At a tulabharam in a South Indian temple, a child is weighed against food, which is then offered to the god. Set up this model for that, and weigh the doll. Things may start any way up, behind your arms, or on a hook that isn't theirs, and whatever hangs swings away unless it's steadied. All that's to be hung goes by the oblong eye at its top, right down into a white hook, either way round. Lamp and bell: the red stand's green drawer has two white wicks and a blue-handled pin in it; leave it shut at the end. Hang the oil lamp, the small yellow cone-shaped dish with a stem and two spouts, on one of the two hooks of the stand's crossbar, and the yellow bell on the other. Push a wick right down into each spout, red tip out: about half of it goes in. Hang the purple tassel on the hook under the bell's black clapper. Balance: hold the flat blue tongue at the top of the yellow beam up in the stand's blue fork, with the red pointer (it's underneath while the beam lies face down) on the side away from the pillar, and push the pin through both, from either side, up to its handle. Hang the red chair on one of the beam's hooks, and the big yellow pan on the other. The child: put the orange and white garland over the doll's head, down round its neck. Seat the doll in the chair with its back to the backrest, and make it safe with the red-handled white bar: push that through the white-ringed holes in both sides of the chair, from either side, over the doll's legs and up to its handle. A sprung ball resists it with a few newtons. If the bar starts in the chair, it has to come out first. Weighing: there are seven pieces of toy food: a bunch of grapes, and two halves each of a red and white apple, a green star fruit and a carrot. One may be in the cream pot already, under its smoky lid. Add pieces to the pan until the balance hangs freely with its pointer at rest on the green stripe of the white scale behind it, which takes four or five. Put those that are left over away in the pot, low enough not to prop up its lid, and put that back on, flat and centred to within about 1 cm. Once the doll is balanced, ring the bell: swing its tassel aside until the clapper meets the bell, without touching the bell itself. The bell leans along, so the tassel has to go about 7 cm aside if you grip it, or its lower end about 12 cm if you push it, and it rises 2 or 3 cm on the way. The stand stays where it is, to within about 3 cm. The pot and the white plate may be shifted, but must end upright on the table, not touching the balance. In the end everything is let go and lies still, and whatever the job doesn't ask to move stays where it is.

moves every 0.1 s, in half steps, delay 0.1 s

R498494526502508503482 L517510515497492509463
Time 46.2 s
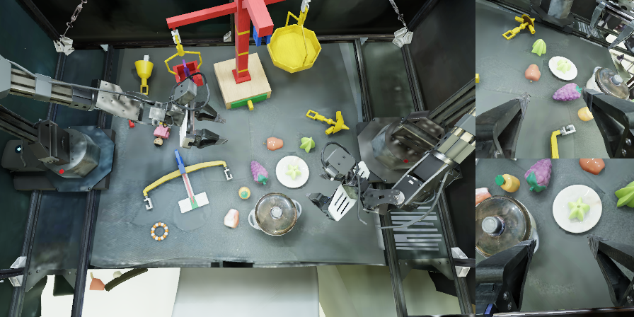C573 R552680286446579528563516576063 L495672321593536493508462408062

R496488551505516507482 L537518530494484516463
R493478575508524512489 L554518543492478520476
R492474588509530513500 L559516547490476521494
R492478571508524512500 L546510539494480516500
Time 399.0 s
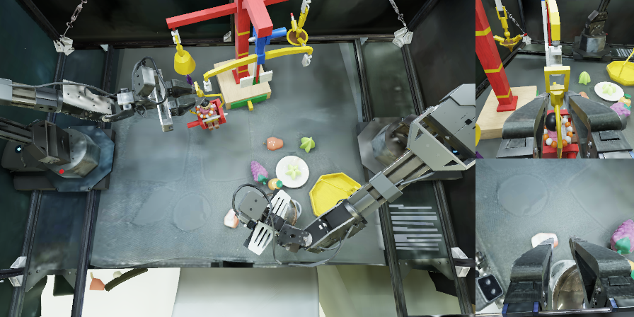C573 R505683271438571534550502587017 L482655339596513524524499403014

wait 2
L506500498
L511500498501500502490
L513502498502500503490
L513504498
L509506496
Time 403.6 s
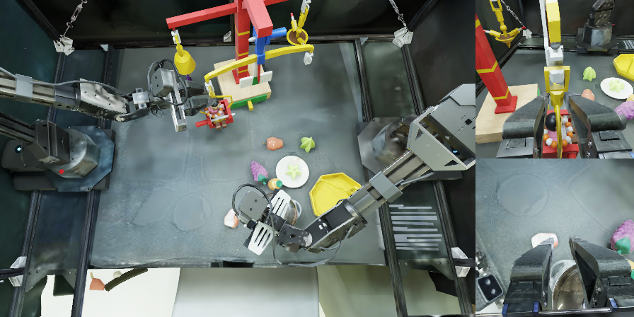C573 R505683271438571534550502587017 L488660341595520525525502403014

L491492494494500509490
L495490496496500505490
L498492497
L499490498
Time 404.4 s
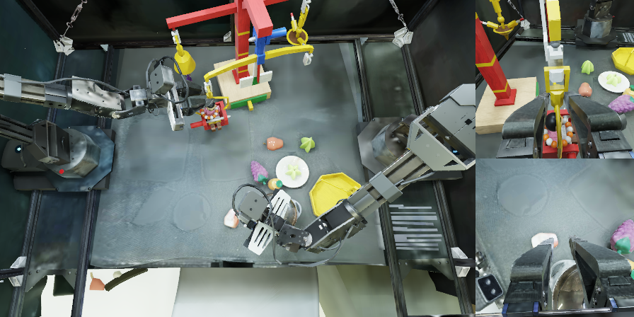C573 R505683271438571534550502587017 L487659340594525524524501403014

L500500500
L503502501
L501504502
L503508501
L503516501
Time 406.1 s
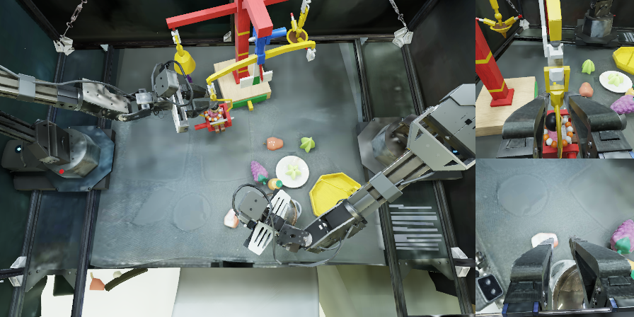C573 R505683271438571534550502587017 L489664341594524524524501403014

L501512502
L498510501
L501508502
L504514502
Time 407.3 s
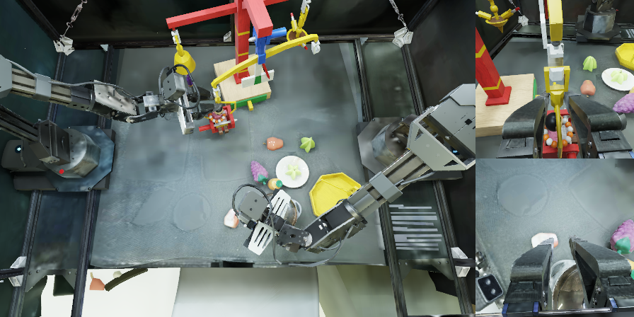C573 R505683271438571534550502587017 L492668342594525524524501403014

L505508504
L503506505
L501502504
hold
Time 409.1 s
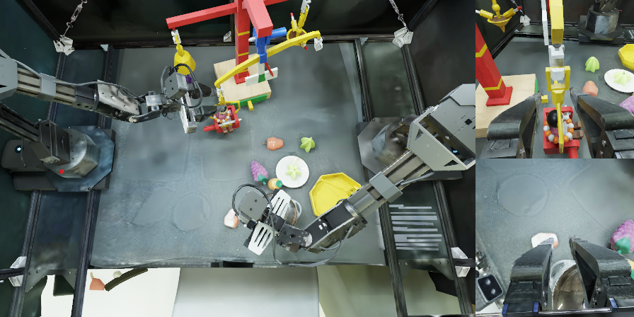C573 R505683271438571534550502587017 L493669343594524525525501403032

hold
hold
hold
hold
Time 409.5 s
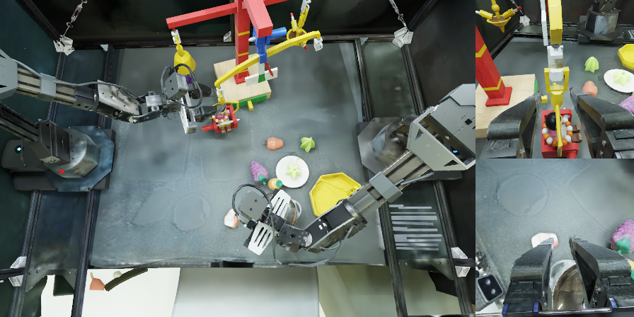C573 R505683271438571534550502587017 L493669342594524525525501403032

hold
hold
hold
hold
hold
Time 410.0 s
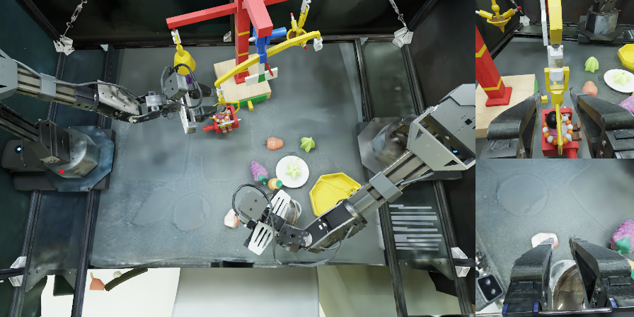C573 R505683271438571534550502587017 L493669342594524524525501403032

hold
hold
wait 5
R524492493504502502519 L487492495
R549486486507502503519 L472486488
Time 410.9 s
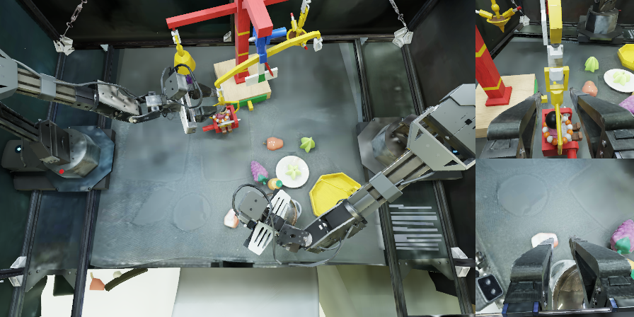C573 R506683271439571535551501586024 L492669342594525525525500403032

R571476476509502506512 L457472483
R579472478512504507500 L450464483
R566474484509504506500 L457468486
R568478490510504508500 L464466486
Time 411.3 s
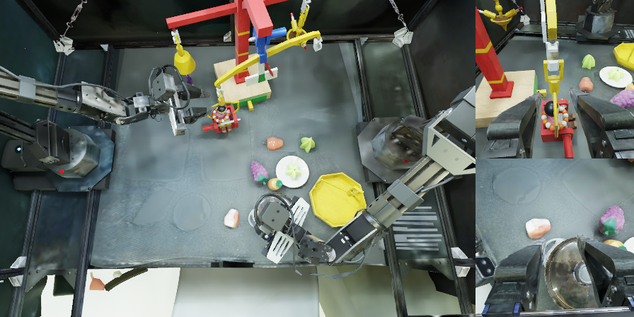C573 R518680267437567540552497585036 L484665340594525525525500403032

R573476494510504508500 L473460485
R581476491511504509500 L474456484
R583476494512504511500 L477462484
R585480497511504512500 L482464484
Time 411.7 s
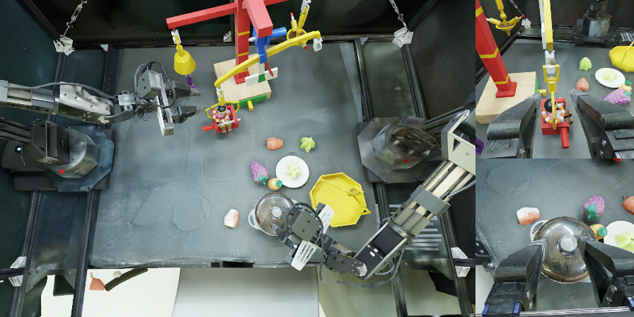C573 R531677265435561546555495583036 L480658337594524525525501403032

R583480501513504513500 L485470486
R584484503512504514500 L490482492
R585486507513504515500 L496490498
R584488510513504515500
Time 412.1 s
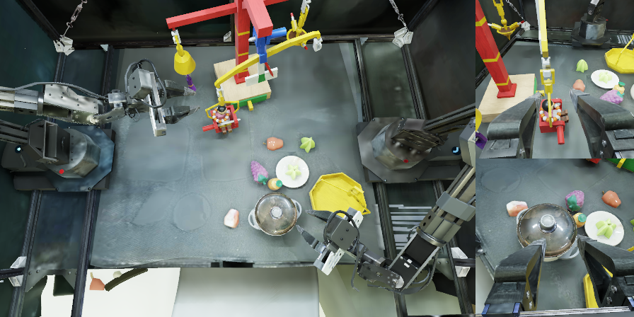C573 R545675264432553551557495582036 L478655335594524524525500403032

R585492515513502515500
R585494517512502518500
R586496519512502518500
R583498523515502519500
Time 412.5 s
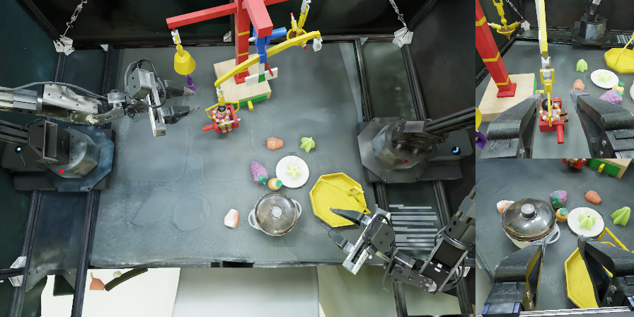C573 R560673266427542554559497581036 L478655335594525524525500403032

R583502526516502520500 L503496501
R572506528518502519500
R562508528515500519500
R551508528514500517500 L503496501
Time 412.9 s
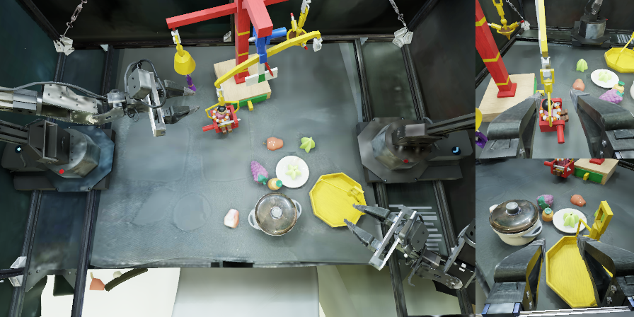C573 R572674269423531557559499581036 L478655335594525524525501403032

R542506527515502514500
R536506524513502513500
R522504519510502508500
R518504516509500506500
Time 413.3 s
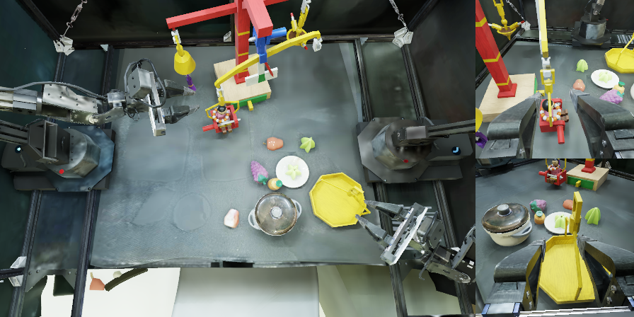C573 R579674271421523557559501581036 L478654335594525525525500403032

R517504518509500506500
R517504518510500508500
R516504516507500507500
R513504515509502506500
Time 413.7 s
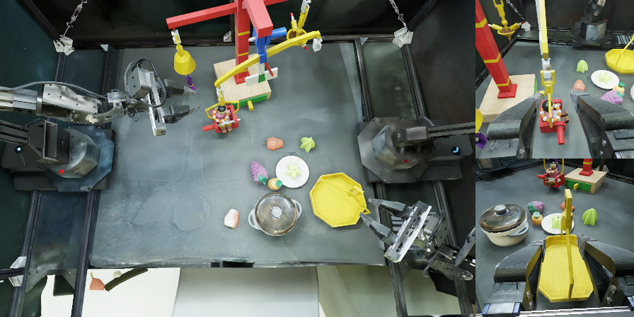C573 R581675272421520557559501581036 L478654335594524525525500403032

R513504515509502506500
R514504517509502506500
R510502515507500507500
R506502513508500504500
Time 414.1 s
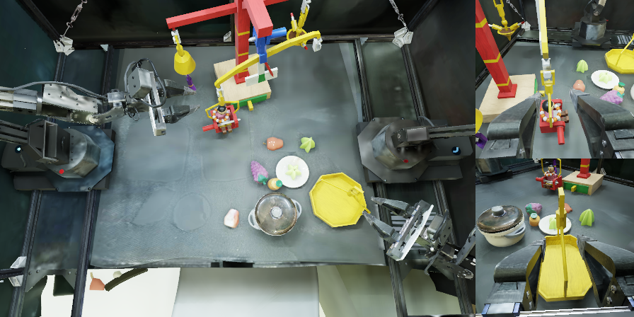C573 R583675273420517558559502581036 L478654335594524525525501403032

R503502512507500503500
R502500511507502503500
R501500512506502501500
R501500509
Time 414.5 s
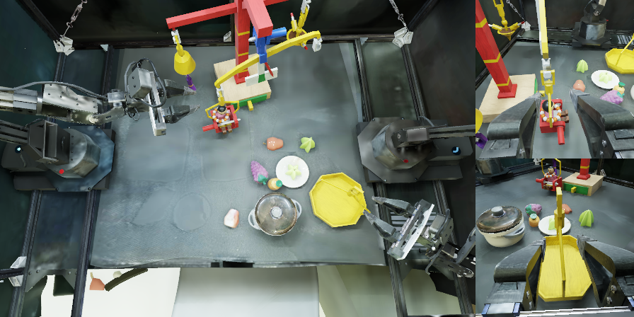C573 R583675274420516558559501581036 L478654335594524525525501403032

R501502509
R501500504
hold
hold
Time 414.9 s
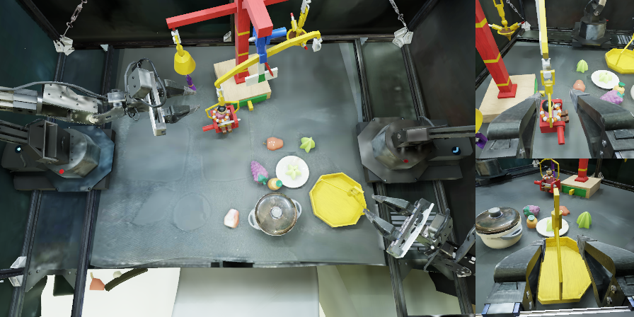C573 R583675274420515559559500580036 L478654335594524525525501403032

hold
R490502510
R477504516
R467506523
R463506523
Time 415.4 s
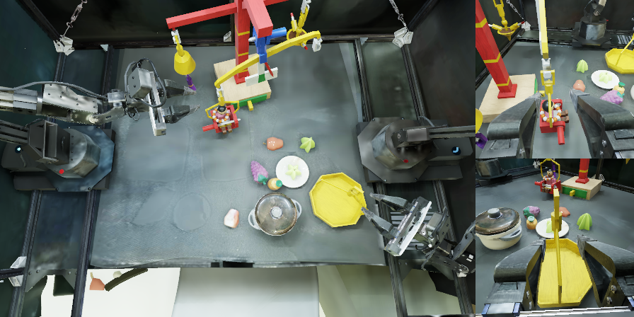C573 R581676276420514558559499581036 L478654335594524525525501403032

R469504519496500501500
R472502516
R477500513
R479500512
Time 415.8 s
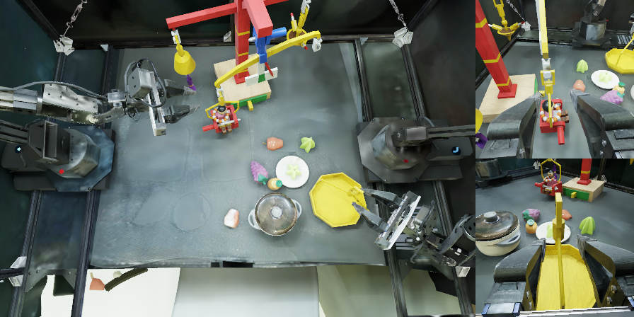C573 R577677279420514558558499581036 L478654335594524525525501403032

R481500511
R486500505
R487500506
R486500507
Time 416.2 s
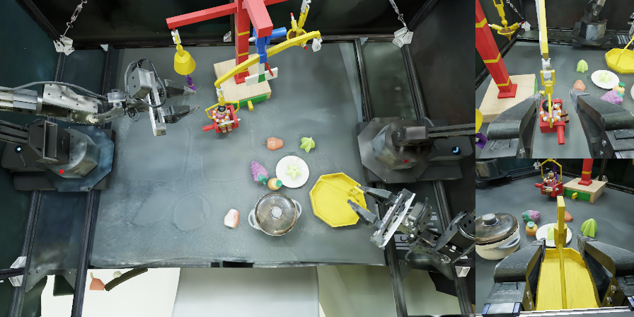C573 R575677280419514558558499581036 L478654335594524525525501403032

R485500510
R487500509497500499500
R490500507
R492500503
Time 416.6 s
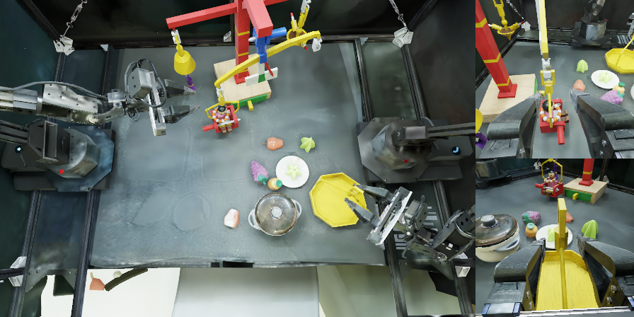C573 R573677282419514557558499582036 L478654335594524525525501403032

R496498501
R497498502
R496498501497500499464
R497498502497502499464
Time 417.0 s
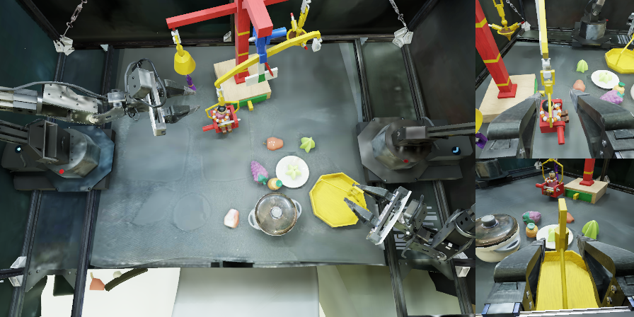C573 R573677282419514557558500582023 L478654335594524525525501403032

R497500502497502499478
R497500502500502500486
R500500500500500500486
R500500500500500500486
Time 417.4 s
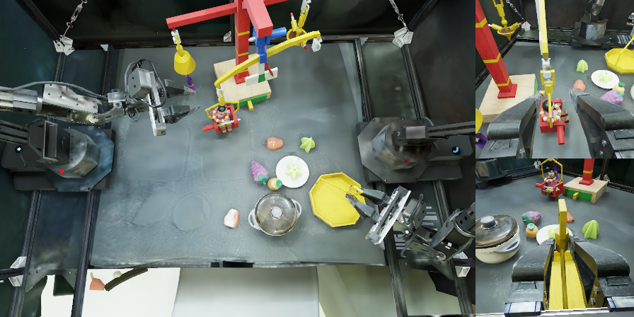C573 R572677282420514558558500581015 L478654335594524525525501403032

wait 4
R500484500
R499468498
R494446509498502501490
R489432522499506503490
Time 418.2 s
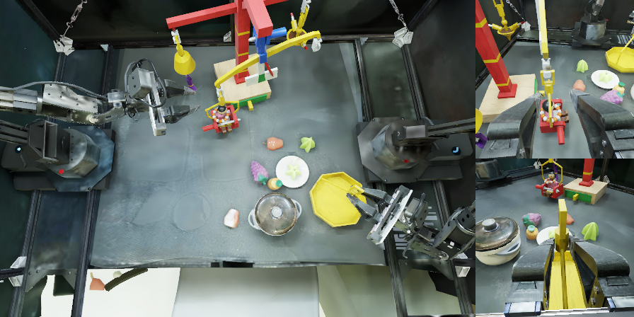C573 R572673282420515557558500581015 L478654335594524525525501403032

R481438547498512504490
R474452564499516506490
R472462570501518504490
R477468573501518504490
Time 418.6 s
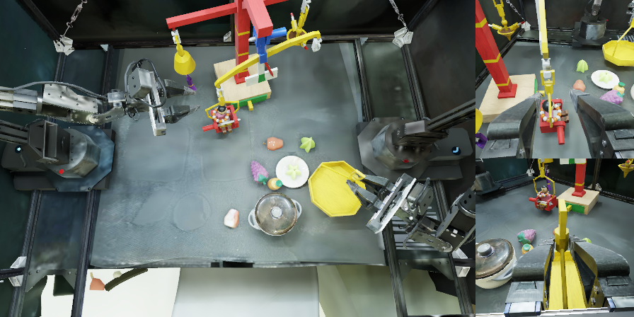C573 R568664291424514564565503576015 L478654335594524525525501403032

R481472576501518504490
R484474579501520504490
R483478582499520503490
R484480583501520502490
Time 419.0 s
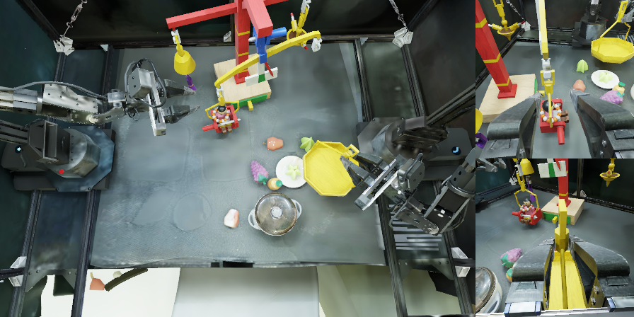C573 R565659305432514572573506568015 L478654335594524525525501403032

R486482582501520502490
R482484580500522500490
R479484580499522498490
R476486579499522498490
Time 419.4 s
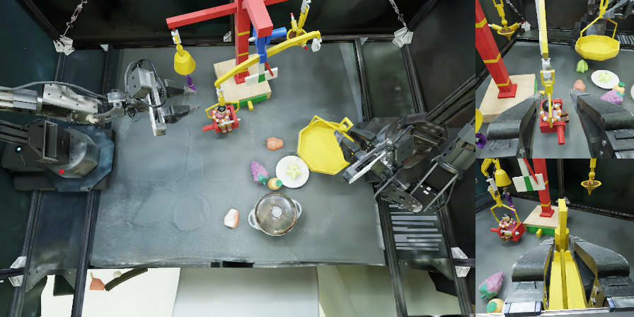C573 R562656320442515580582507557015 L478654335594524525525501403032

R475484577498520497490
R474480576499518496490
R474478576502518496490
R473476574502516496490
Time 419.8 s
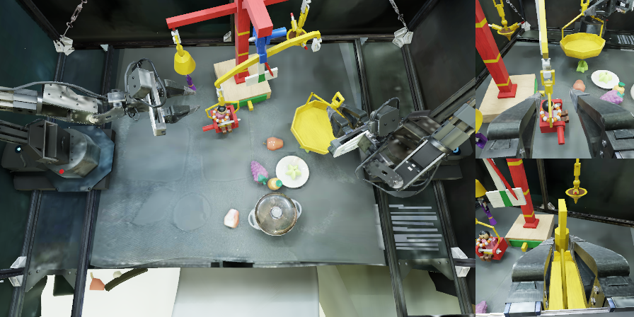C573 R558654335453517587588505546015 L478654335594524525525501403032

R473470574504516495490
R474468564503512498490
R476468553503510501490
R479472543503506501490
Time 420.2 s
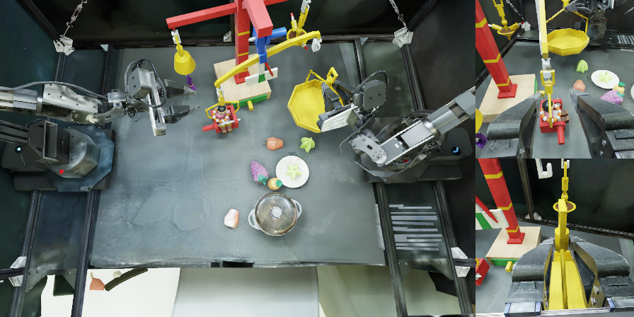C573 R556650348462517591592501538015 L478654335594524525525501403032

R480472535504506499490
R480476528
R483478524503504501490
R485480517
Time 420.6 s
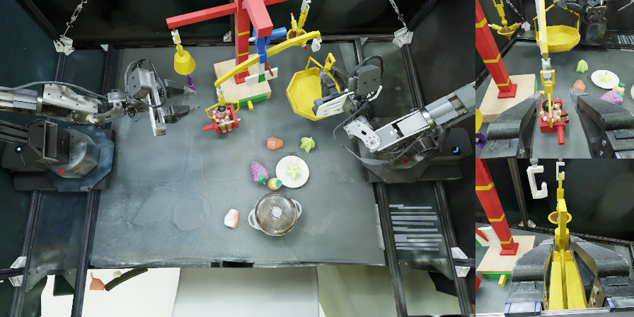C573 R555647354466516593594499535015 L478654335594524525525501403032

R486480515
R485482510503500501490
R485482510
R487484509503502501490
